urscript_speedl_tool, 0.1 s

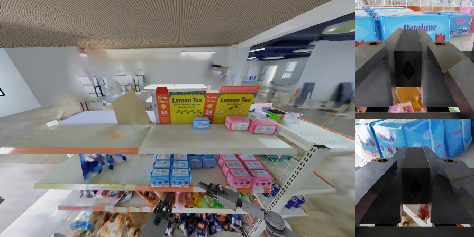R 149 680 396, -77 26 58, 63 33 70, 0. L -56 675 331, 39 7 92, 92 -3 -39, 0. Base. Camera 769, -1 44 90, 100 1 0

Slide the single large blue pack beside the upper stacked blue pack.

speedl(in_tool([0.000, 0.000, 0.000, 0.00, 0.00, 0.00]), a=5) # right
rq_move(255) # right
speedl(in_tool([0.000, 0.000, 0.000, 0.00, 0.00, 0.00]), a=5) # left
rq_move(255) # left
set_base([0.000, 0.000, 0.00])
